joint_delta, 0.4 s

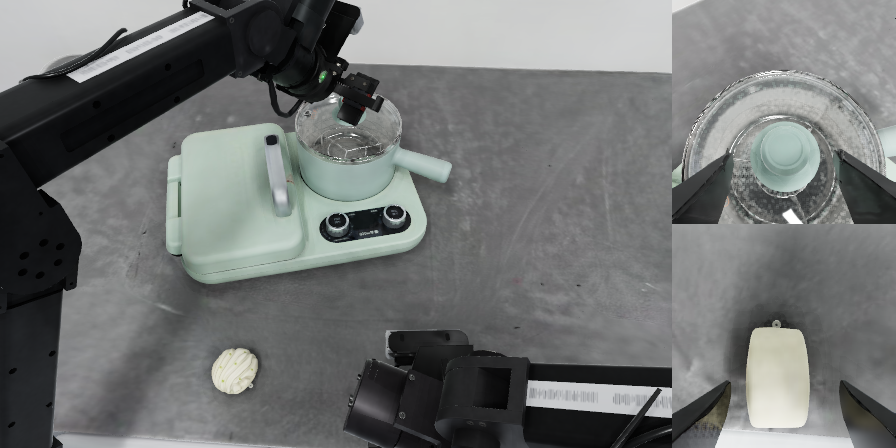R joints 73 75 41 -48 18 68, 118 -114 42, 34 0 -94, 8 -100 3, 63. L joints -33 121 119 -45 -1 0, 485 3 195, 56 -34 -76, -52 -85 1, 57. Camera -42 -23 616, 60 4 -80, 7 -100 0

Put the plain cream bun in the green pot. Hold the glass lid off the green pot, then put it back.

R479519473566488468460 L501527512520499497459
